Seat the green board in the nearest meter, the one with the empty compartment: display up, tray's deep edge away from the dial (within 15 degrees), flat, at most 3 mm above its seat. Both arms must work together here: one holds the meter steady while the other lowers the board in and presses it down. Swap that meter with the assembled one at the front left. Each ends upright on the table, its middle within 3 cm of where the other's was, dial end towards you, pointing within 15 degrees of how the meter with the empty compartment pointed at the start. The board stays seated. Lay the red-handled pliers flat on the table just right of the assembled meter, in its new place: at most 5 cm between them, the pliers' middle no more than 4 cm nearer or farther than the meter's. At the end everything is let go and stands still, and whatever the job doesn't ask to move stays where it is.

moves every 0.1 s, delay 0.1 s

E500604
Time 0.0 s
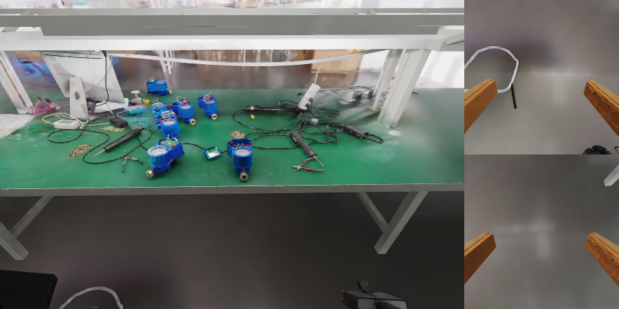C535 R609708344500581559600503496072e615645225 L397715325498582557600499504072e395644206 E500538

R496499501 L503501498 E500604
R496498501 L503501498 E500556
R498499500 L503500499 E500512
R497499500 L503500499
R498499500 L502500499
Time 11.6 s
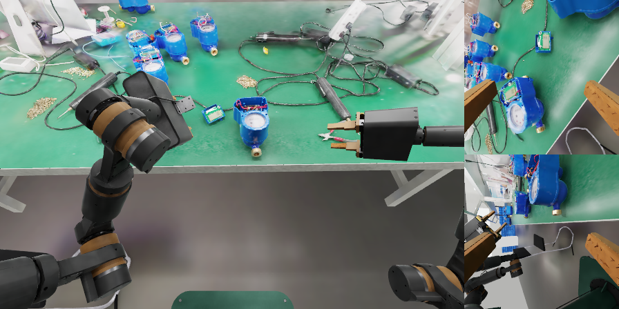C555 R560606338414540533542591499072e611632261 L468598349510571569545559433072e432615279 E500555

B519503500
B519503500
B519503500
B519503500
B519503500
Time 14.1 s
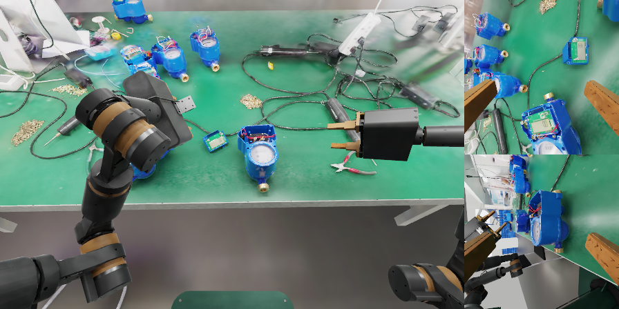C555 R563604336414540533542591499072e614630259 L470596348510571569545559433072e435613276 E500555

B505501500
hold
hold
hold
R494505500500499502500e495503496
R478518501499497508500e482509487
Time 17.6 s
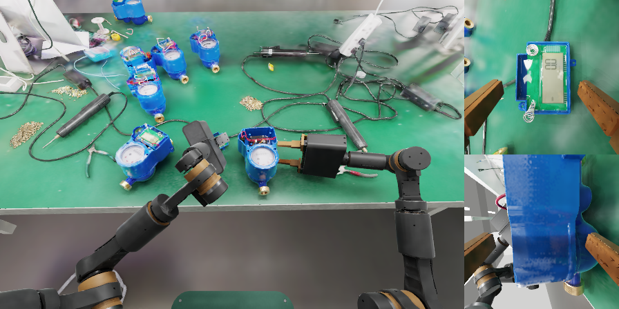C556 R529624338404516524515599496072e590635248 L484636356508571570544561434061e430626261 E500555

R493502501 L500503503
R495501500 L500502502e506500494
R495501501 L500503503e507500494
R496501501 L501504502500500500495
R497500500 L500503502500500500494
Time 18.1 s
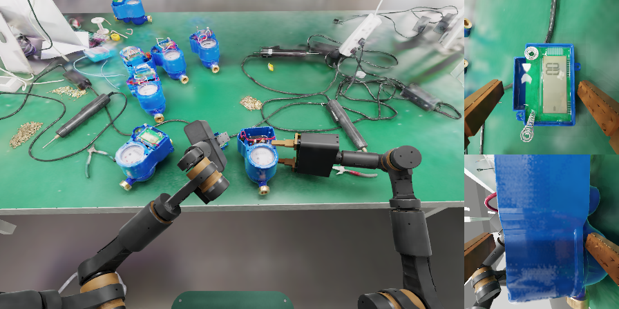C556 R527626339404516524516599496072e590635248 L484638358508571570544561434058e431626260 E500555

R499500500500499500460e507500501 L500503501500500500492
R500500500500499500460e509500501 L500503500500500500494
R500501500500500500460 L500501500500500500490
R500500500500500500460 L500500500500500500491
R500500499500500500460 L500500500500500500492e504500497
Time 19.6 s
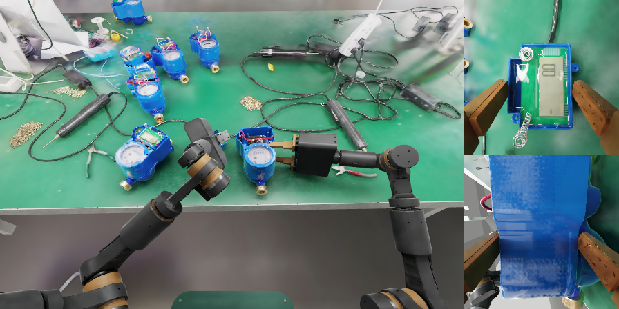C556 R526626339404517523516599496059e592635249 L484636358507571570544560434052e433625260 E500555

L500496501e506499496
L500497501e506500495
L500498500
L500497500
L500497500
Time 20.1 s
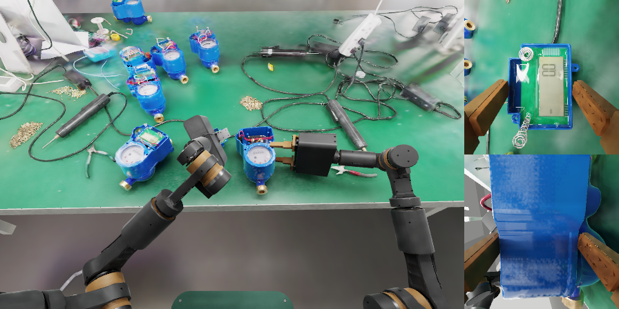C556 R526626339404517523516599495059e594635249 L484634358508571570544560434052e435625260 E500555

L500497500
Re508500499 L500497500
Re508500499 L500497500
L499498500
L500497500
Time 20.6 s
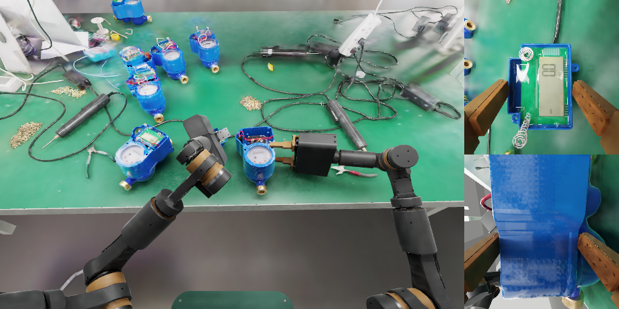C556 R526626339404516523516599496059e595635249 L484633358508572569545560433052e435624260 E500555

L500497500
L500497501
L500498501
L500497500
hold
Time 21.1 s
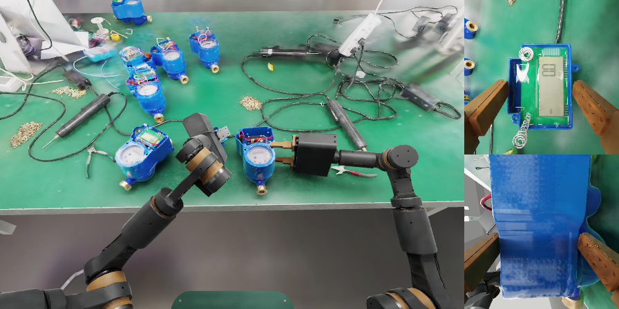C556 R526626339404517523516599496059e596635249 L484632358508572569545560433052e436624260 E500555

Re506500499
Re506500499
hold
hold
hold
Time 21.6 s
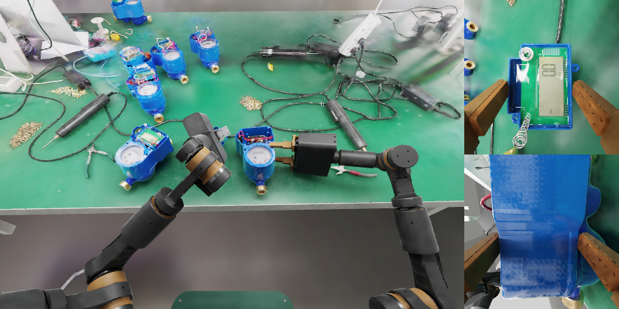C556 R526626339404517523516599496059e597635249 L484631358508571570544560433052e437621263 E500555

hold
L497495504498500500490e502496505
L491483510493501499490e508483519
L491464512487504496490e514468533
L498449506484509494490e519456539
L506439498486513492490e520451536
L511443491490515492490e517456527
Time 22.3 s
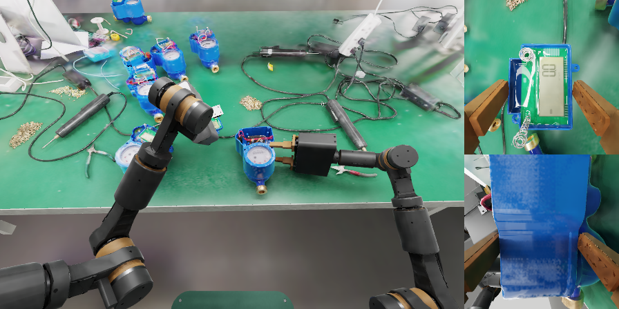C556 R526626339404517523516599496059e597635249 L482613359521585548538538415052e443609274 E500555

L510460492494511494490e511471516
L504483498498504497490e505488506
L501496500
hold
hold
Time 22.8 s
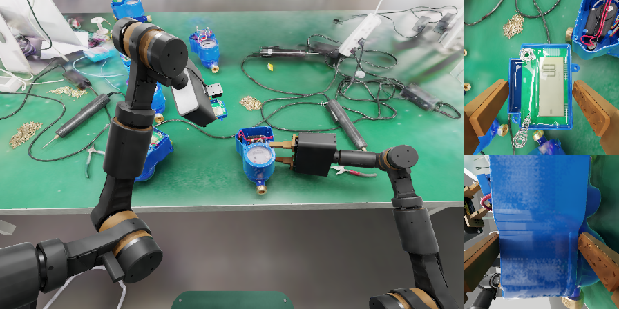C556 R526626339404517523516599496059e597635249 L485602357530586541531532410052e447597281 E500555

hold
L504501499498501500490e501496502
L515502495491506498490e505485507
L527501488485511495490e509473511
L535495481482514493490e511468511
L533491478483514493490e510468510
L522490484490509495490e507479505
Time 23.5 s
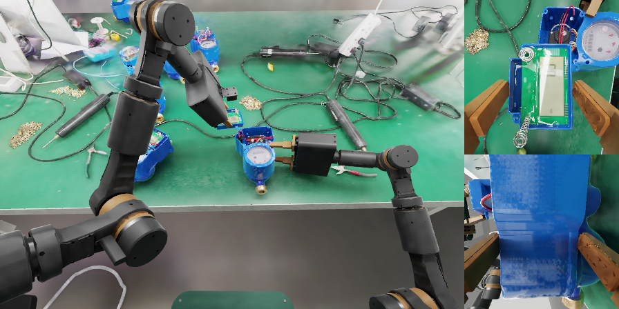C556 R526626339404517523516599496059e597635249 L499603349543590509513503401052e450588284 E500555

L509495494497503498490e503492502
L502499499
hold
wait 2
L505501500499501500490
L510501500499502499490
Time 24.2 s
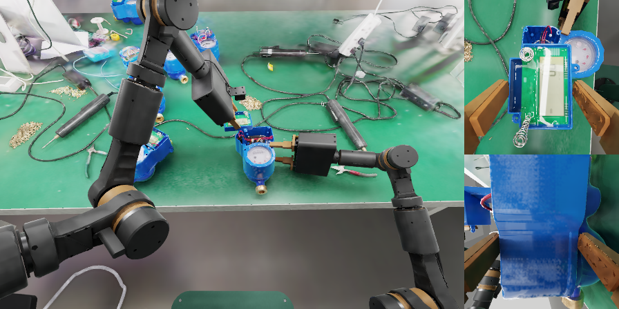C556 R526626339404517523516599496059e597635249 L502602347545589504510499400052e452583285 E500555

L511501501
L511501501500502500490
L511501500499503499490
L511501501e495496506
L506500501e494498505
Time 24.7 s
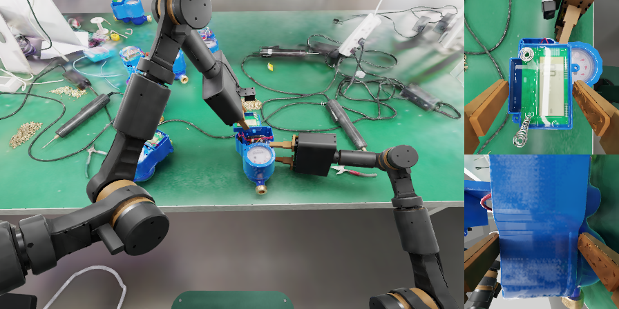C556 R526626339404517523516599496059e597635249 L509602347548588501505498400052e452581286 E500555

L504501501500501500490
L507503501
L507502501499501500490
L505503500
L504503501
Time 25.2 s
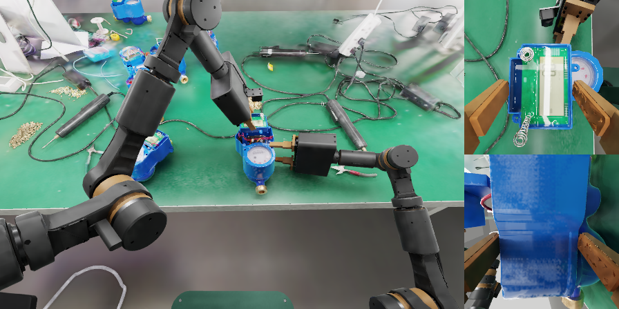C556 R526626339404517523516599496059e597635249 L512603348547588500504497400052e451579287 E500555

L504504500500501500490
L503504500e495502503
L502504500e494503503
L500505501
L500504501
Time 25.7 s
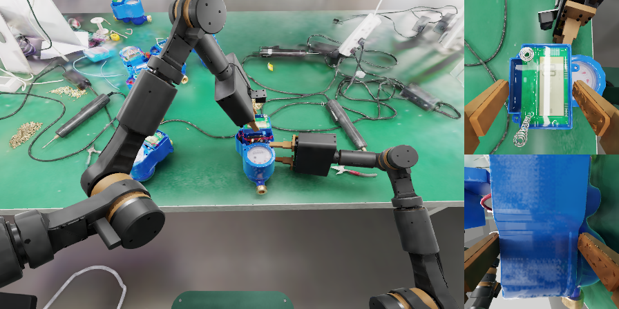C556 R526626339404517523516599496059e597635249 L514605348548588499503498400052e450580288 E500555

L500504500
L500504500
L500503500
L501502500
L501502500
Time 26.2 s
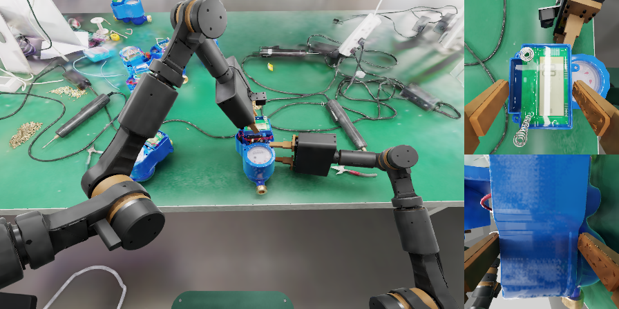C556 R526626339404517523516599496059e597635249 L514606348548588499503497400052e450580288 E500555

L500502500
L500502500
L500503500
L500503500
L500502500
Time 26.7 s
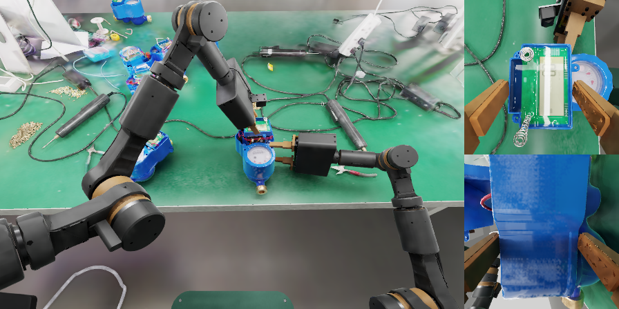C556 R526626339404517523516599496059e597635249 L514608348548588499503497400052e450581287 E500555

L500502500
L500502500
L500503500
L500503500
hold
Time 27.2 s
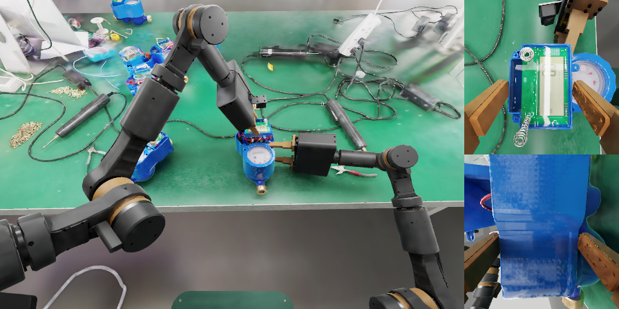C556 R526626339404517523516599496059e597635249 L514609348548588499503497400052e450581287 E500555

hold
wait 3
L501502505
L501503509499499499490
L501503510
L502503509
